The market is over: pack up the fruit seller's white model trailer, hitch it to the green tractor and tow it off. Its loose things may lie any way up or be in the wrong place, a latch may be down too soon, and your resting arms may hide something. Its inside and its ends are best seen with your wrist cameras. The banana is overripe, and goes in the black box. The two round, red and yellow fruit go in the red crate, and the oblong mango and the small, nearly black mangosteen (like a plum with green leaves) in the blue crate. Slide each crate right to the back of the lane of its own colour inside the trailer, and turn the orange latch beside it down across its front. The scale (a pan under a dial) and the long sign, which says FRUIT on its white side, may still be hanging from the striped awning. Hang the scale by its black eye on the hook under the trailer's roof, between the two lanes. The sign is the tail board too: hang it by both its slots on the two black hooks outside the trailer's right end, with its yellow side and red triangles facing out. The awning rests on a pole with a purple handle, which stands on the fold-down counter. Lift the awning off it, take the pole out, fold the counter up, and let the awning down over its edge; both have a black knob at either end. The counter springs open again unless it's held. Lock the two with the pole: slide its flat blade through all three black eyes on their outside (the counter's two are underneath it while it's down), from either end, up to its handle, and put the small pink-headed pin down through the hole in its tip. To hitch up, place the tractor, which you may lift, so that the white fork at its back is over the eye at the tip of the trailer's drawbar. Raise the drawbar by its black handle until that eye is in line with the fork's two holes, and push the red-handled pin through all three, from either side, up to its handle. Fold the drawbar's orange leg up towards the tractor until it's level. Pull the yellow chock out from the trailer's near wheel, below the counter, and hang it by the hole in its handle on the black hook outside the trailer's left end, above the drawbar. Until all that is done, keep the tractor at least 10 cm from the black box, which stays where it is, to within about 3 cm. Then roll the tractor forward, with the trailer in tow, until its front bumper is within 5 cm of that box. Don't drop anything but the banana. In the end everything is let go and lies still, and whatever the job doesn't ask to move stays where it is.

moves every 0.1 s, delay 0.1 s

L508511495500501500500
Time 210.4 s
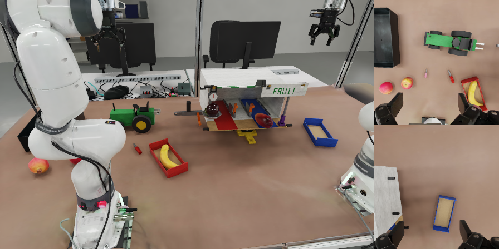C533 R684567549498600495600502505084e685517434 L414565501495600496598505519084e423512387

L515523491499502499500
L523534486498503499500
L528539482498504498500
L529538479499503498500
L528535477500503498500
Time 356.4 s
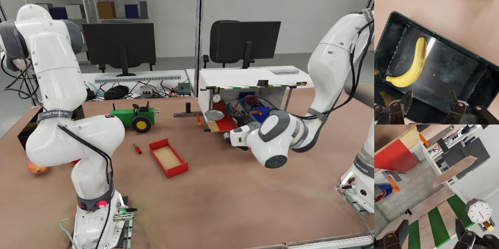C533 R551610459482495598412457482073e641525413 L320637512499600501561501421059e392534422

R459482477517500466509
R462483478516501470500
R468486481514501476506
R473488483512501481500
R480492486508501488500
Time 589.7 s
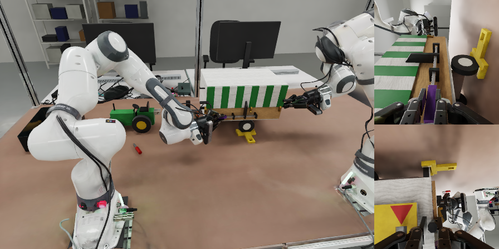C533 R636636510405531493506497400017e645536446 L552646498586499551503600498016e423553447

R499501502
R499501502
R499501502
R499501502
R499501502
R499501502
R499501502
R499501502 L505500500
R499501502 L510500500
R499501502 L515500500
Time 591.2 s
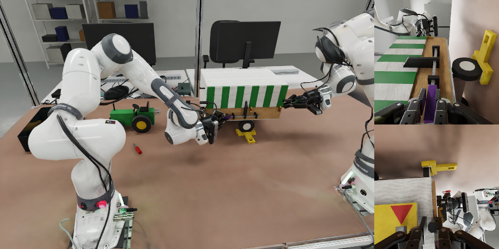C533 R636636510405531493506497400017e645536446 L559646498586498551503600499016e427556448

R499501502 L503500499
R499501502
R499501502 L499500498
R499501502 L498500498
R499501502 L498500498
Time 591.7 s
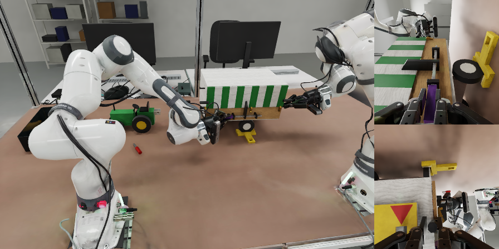C533 R636636510405531493506497400017e645536446 L560646499586498551503600499016e428557448

R499501502 L498500498
R499501502 L498500498
R499501502 L498500498
R499501502 L498500498
R499501502 L498500498
R499501502 L498500498
R499501502 L498500498
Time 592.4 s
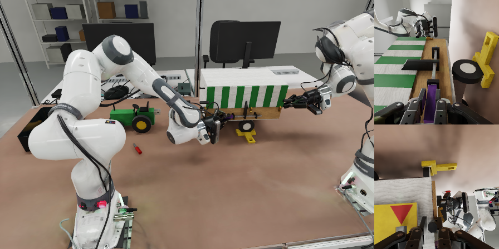C533 R636636510405531493506497400017e645536446 L560646499586499551503600498016e427557449

R499501502 L498500498
R499501500500500500509 L498500498501501500518
R499501498500500500509 L498500498501501500518
R500501498500500500508 L498500498500501499518
R499502495 L499499500500500499509
R499503494 L499498502
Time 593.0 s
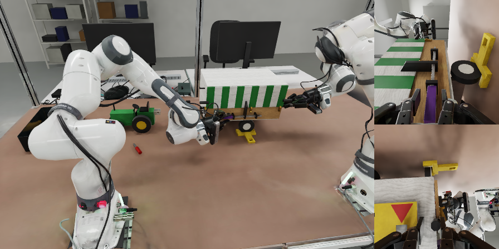C533 R636635511405532493506498400025e645536446 L560647497586499550501600498034e427558449

R499503494 L500497503
R499503494 L500497503
R499503494 L500497503
R499503494 L500497503
R499503494 L500497503
R499503494 L500497503
R499502494 L500497503
R499502495 L501497502
R498501496 L501498502
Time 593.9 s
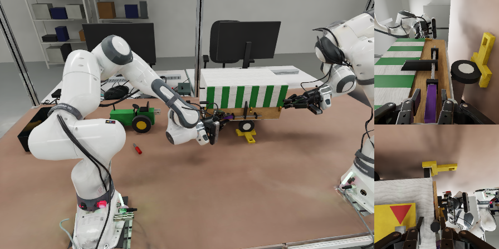C533 R636636510405532494506497400025e645536446 L559646498586499551502600499033e426558449

R498500497
R498500497
R498500497
R498500497
R498500498
R498500498
R498499499
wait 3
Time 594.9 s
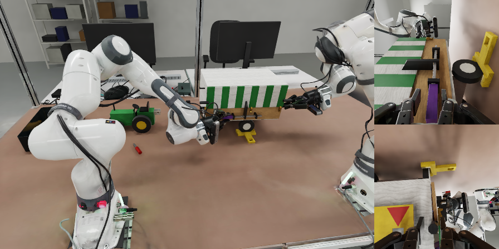C533 R636636510405532493506497400025e645536446 L559646498586498551503600499033e426558449

hold
hold
R508496500 L490501493
R516494501 L479501486
R524491500 L466501478
R530489499 L454501472
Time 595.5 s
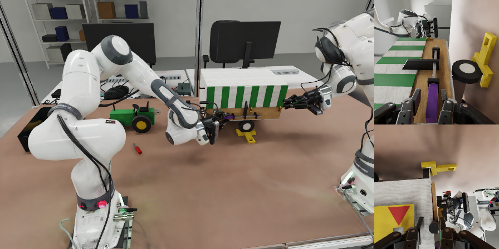C533 R637636510405532494505497400025e645536446 L557647497586498551504600498033e424557448

R536486490 L447499469
R539484483 L445496468
R537485480 L450498476504501507500
R533486478 L456500483506501511500
R521489482 L454506494510502518500
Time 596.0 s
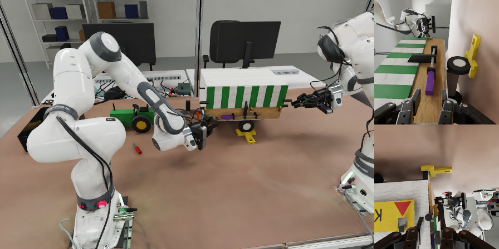C533 R650633506406533495505497400025e648535448 L541649490586499551502600498033e416552445

R512492487 L449513500512502524500
R506493490 L435520504513502530505
R503494492 L424522506514501534505
R503494492 L415521503513500534507
R503494492 L410519500512500533500
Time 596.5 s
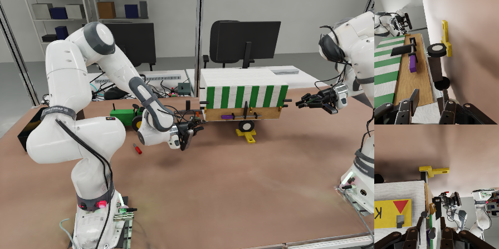C533 R652632505406533495504497400025e649534448 L520657495583519552471595511038e413542438

R503494492 L409516495509499531500
R503494492 L408515493508499530500
R503494492 L408512490506498530505
R504494495 L408509487505498529505
R503494498 L408506484504498529507
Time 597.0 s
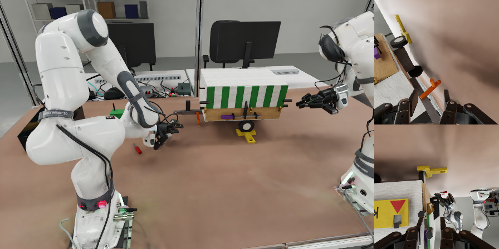C533 R652632503406532493506497400025e649534448 L488665497571542557440578516046e413530426

R503495500 L408504481503498529500
R502496500 L408501477502498528500
R501497500 L409499474501497528500
R501497500 L410497469500497527505
R501497500 L410496466499497527500
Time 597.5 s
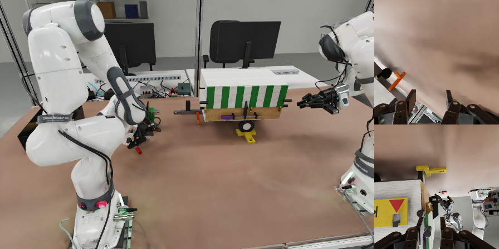C533 R652631503406532493506497400025e649534448 L455669493551562560418555513048e415522413

R501497500 L412494461498497526506
R501497500 L413493458497496526500
R501497501 L417492452496496525500
R500497501 L419491448496496524500
R499497501 L424489444496497523505
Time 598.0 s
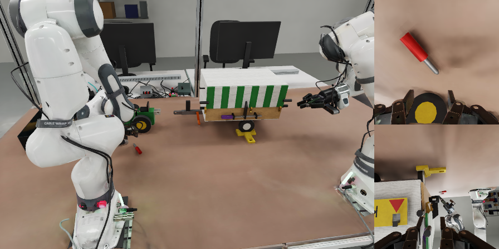C533 R653631503405532493506497400025e650534448 L424669481527577558404529505054e418516401

R499497501 L426489442496497522505
R499497501 L436489444496497519506
R499497501 L444489448496498517500
R499497501 L456490457497499514500
R499497501 L465491464498499512500
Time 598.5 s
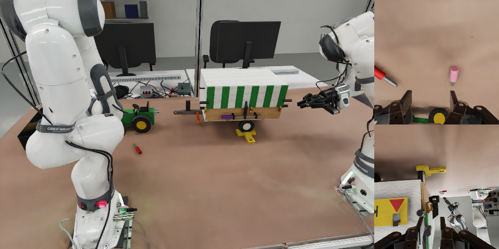C533 R653631503405532493506497400025e650534448 L402667465507584554400509500061e422513391

R499497501 L476492474499500509500
R499498501 L485494481500500507500
L490495486500501505500
L492496488500501504500
L492496489500500504500
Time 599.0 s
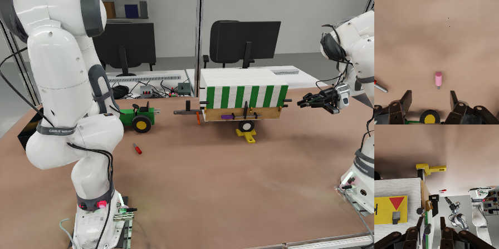C533 R652630503405531493506498400025e650534448 L398666461503585553400505499061e424512387

L492496489500500504500
L492496489500500504500
L492496489500500504500
L492496489500500504500
L493496491501500504500
L495496494
L498497497
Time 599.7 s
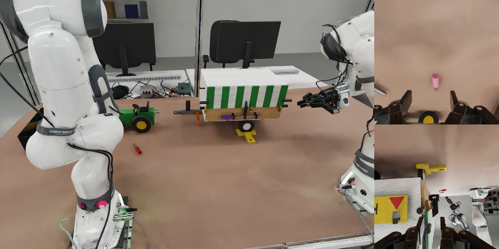C533 R652630503405531493506498400025e650534448 L396666459501585553400502500061e425512386

L499498500
hold
hold
hold
hold
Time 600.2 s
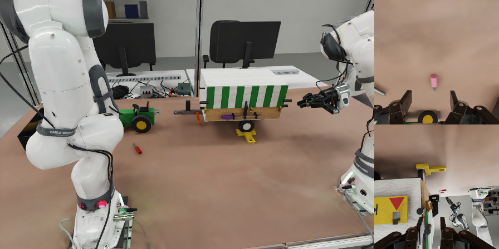C533 R652631503405531493506498400025e651534448 L396665458500585553400501499061e426512385

hold
hold
L500510507
L499521514
L500532520
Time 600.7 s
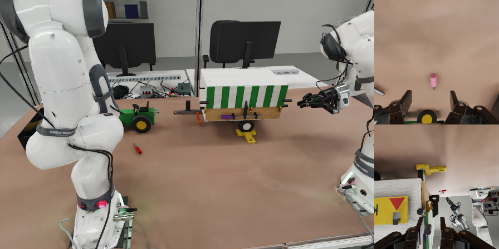C533 R652631503405531493506498400025e651534448 L395665459498584555400499498061e423513388

L502542525498501497500
L504547526497501496500
L505548525496501495500
L504538518496500495500
L503528511497500496500
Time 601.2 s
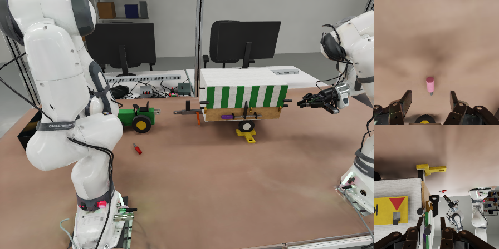C533 R652631503405531493506498400025e651534448 L395675466498584555400498499061e413516399

L503518506498500497500
L503511504
L504508503
L504507503
L504507502
L504507502
L504507502
L504507502
L504507502
L504507502
L504507502
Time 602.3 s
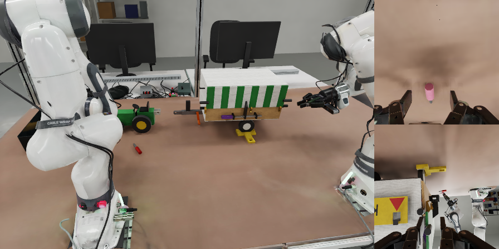C533 R652631503405531493506497400025e651534448 L395678467499584554400500499061e407518404

L503506502
L502504502
L501502501
hold
hold
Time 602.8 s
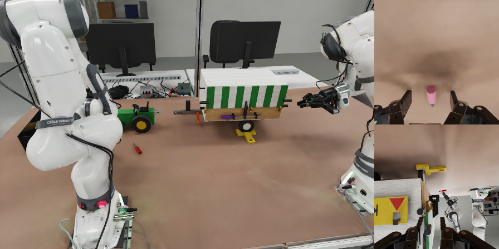C533 R652631503405531493506497400025e651534448 L396680468500585553400501499061e406519405

hold
hold
L500499500500500500460
L500499500500500500460
L500499500500500500460
L500499500500500500460
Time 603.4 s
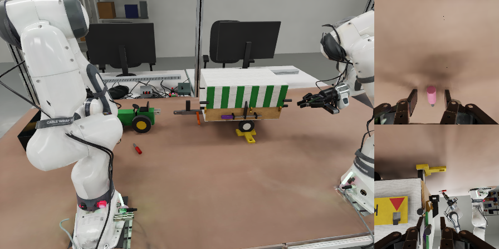C533 R652631503405531493506497400025e651534448 L396680468500585553400501499030e406519405

L500499500500500500470
L500499500500500500482
L500499500500500500486
L500499500500500500486
L500499500500500500487
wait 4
L500489500
L500478500
L500466499
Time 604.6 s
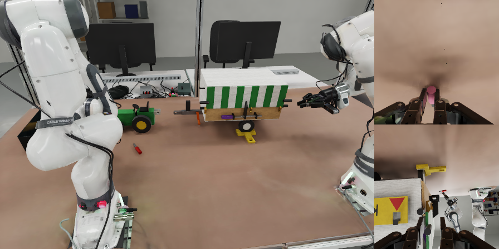C533 R652631503405531493506497400025e651534448 L396679468500585553400501499013e408518404

L500455499
L500455497
L500459494
L502472491
L503483490
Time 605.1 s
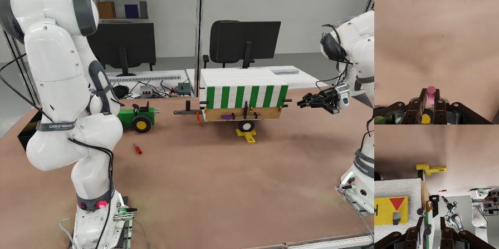C533 R652631503405531493506497400025e651534448 L395667470500584554400501499013e417515396

L504492491
L503496493
L503498494
L503497495
L503497495
L503497495
L503497495
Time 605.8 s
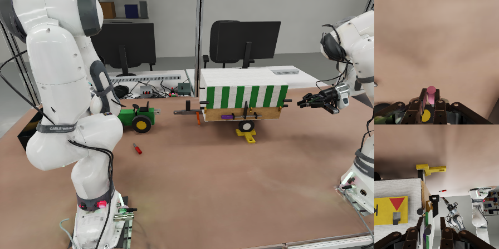C533 R652631503405531493506497400025e651534448 L395665469500584554400501499013e421513392

L503497495
L503497496
L503497497
L502497498
L501498499
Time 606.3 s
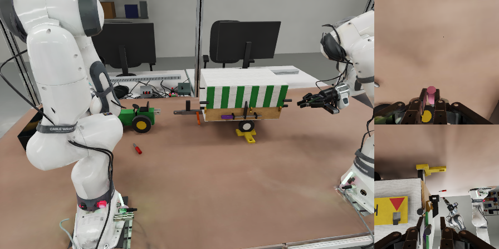C533 R653631503405531493506497400025e651534448 L396665468500585553400501499013e421513392

hold
hold
hold
L509495505501505499490
L518491510502511499490
L535484519506520498490
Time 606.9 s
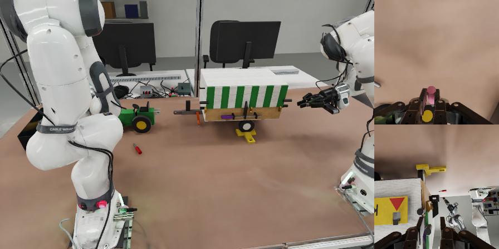C533 R653631503405531493506497400025e651534448 L397665469503585553400501503013e423513390

L548478526509527497490
L560473530510534497490
L566469532510538497490
L571467532510540497490
L574467532510540497490
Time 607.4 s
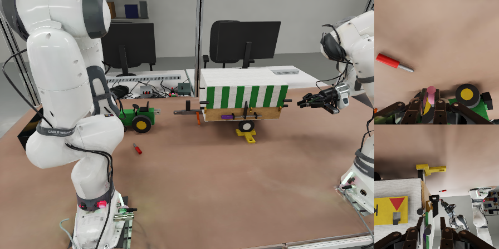C533 R653631503405531493506497400025e651534448 L419656479531578554412503547013e428512385

L576468531509540497490
L577469531508541497490
L578470529507541498490
L578471527506541499490
L580473523505541500490
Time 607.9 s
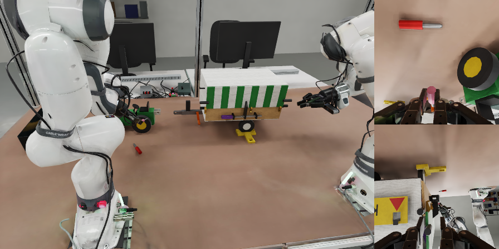C533 R653631503405531493506497400025e651534448 L450643486557574535450498587013e431512382

L581475521504541501490
L583477517504541501490
L584478514503540502490
L584479509503539503490
L585479506503538504490
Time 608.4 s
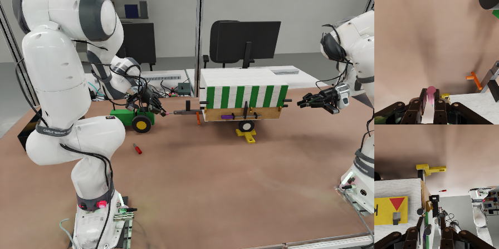C533 R653631503405531493506497400025e651534448 L481633485560580504504492600013e432513386

L585481501504537506490
L585482497504537507490
L585486492506537509490
L584488490506536510490
L583493487508534511490
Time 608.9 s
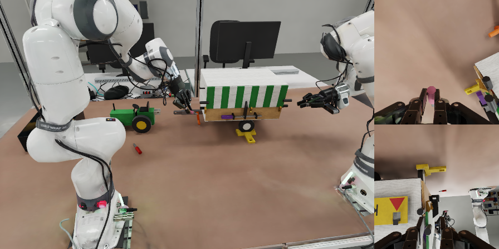C533 R653631503405531493506497400025e651534448 L513627477539591486553490584013e434515393

L583497486508533512490
L578503486510531513490
L575508487511529513490e524525553
L570515490513526514490
L565520493515525516490
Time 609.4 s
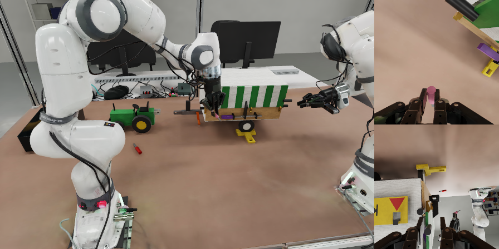C533 R653631503405531493506497400025e651534448 L541626465511599497585492553013e441519403

L562526501519522517490
L561531507522521517490
L560533518525518516490
L559534526527517516490
L560530539529513514490
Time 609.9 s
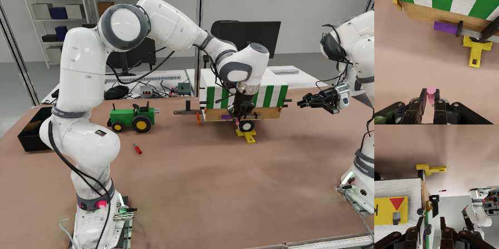C533 R653631503405531493506497400025e651534448 L564631461495593535597497523013e458528409

L561526549530511512490
L563515558529508510490
L563508564529506508490
L557501563526504506490
L550499560524502505490
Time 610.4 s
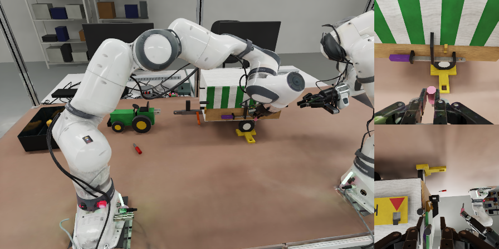C533 R653631503405531493506497400025e651534448 L590628473497568573600496507013e478543408

L537500552518500505490
L528502547514499505490
L515509545508498505490
L505516545503497506490
L496523546500497507490
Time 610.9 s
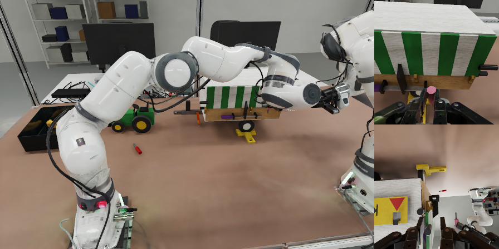C533 R653631503405531493506497400025e651534448 L604620484500553585600492504013e488555406

L492527547499498508490
L490531546499498508490
L489533546498499507490
L490539542498500507490
L491543538498500507490
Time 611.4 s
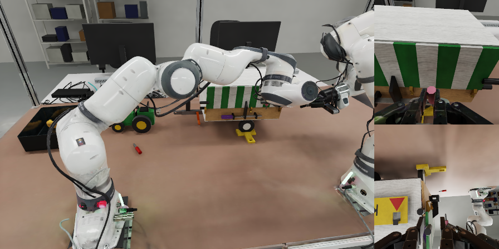C533 R653631503405531493506497400025e651534448 L603621493498552585600493506013e490561408

L491540531498500507490
L492535525498500507490
L492530521498501507490
L492526519498501507490
L491525519499501507490
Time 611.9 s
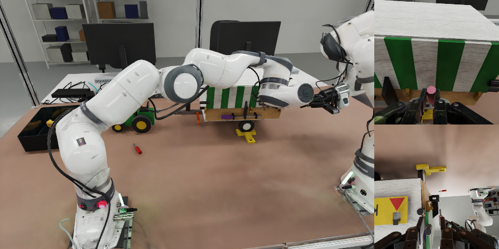C533 R653631503405531493506497400025e651534448 L604625496498552585600493507013e491564409

L490525519499500507490
L490526519498500507490
L490526518498500507490
L490526518498500507490
L489527518498500507490
L489527518498500507490
L489527518498500507490
L489527518498500507490
L500500500500500500490
L500500500
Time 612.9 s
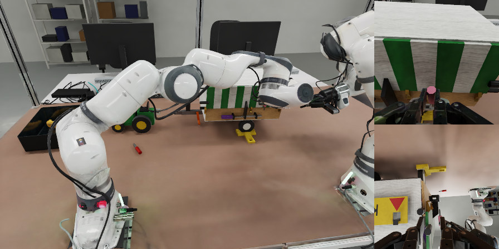C533 R653631503405531493506497400025e651534448 L603625498498552585600493506013e491564409

L501497498
L498501499
L496505501
L495507501
L495507501
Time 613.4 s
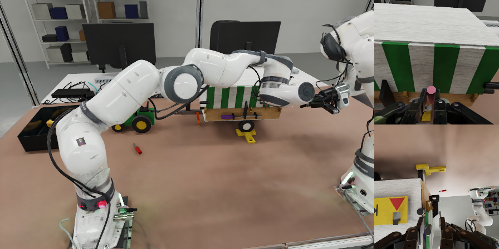C533 R653631503405531493506497400025e651534448 L605623497500552586600492506013e491564409

L495507501
L495507501
L495507501
L495507502
L495506502
L496504502
L498503501
L498502500
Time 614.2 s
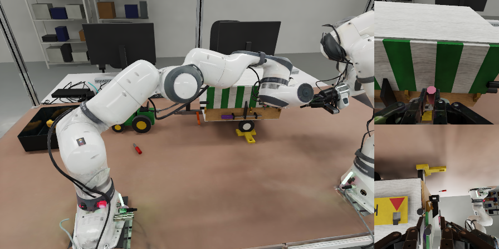C533 R653631503405531493506497400025e651534448 L604625497499552586600492506013e491565410

L499502500
L495510505499500503490
L491519511498500506490
L489524514498500507490
L488527515497500508490
L493519511498500506490
L498510507498501504490
L502503503499501503490
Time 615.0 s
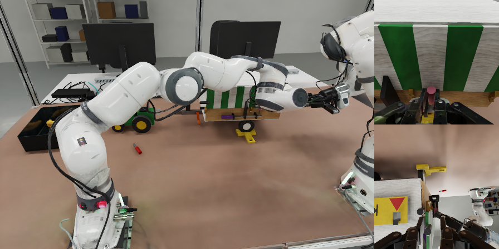C533 R653631503405531493506497400025e651534448 L600633501495553585600498508013e491567411

L503499502499501503490
L503498502499501503490
L503499502
L503500501
L503501501
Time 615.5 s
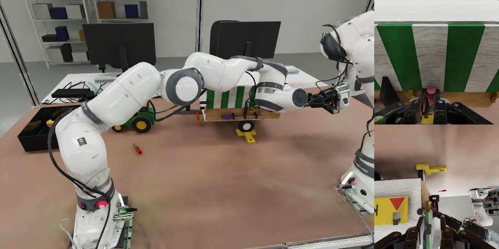C533 R653631503405531493506497400025e651534448 L600632501495553585600498507013e491568411

L503501501
L503501501
L503501501
L503501501
L503501501
L502502500
L501502499
L500502498
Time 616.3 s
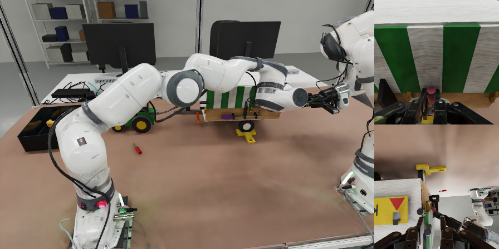C533 R653631503405531493506497400025e651534448 L601632502495553585600500506013e492569411

L499501498
L498500499
hold
hold
hold
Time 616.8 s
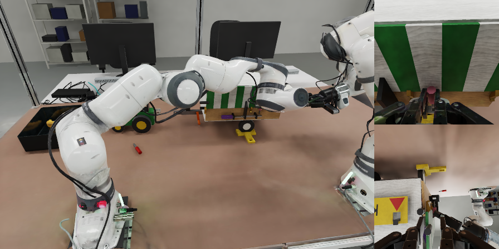C533 R652631503405531493506497400025e651534448 L600633502494553584600500507013e492570411

hold
hold
L500503500500500499490
L501506500
L501506500
L501506500
L501504500
L502502500
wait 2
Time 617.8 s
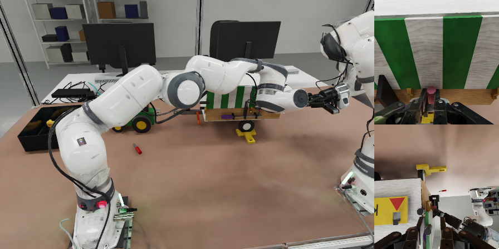C533 R652631503405531493506497400025e651534448 L600634501494554584600501507013e492570411

hold
hold
hold
hold
hold
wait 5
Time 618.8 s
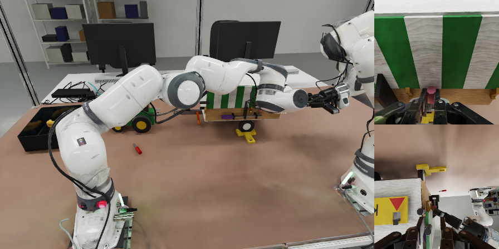C533 R652631503405531493506497400025e651534448 L601634502495553584600499507013e492570411

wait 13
L500501501
L500504501501500500490
L500506501
L501508501
L501507500
L501504500
hold
hold
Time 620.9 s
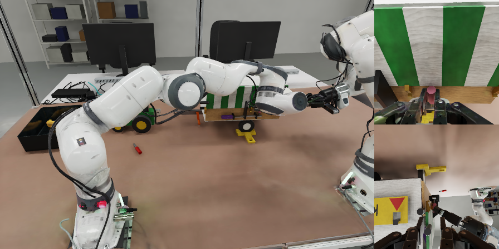C533 R652631503405531493506497400025e651534448 L601636501494553585600500507013e493571411

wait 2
L501504501
L501508501
L501512501
L501514501
L501511501
L501506500
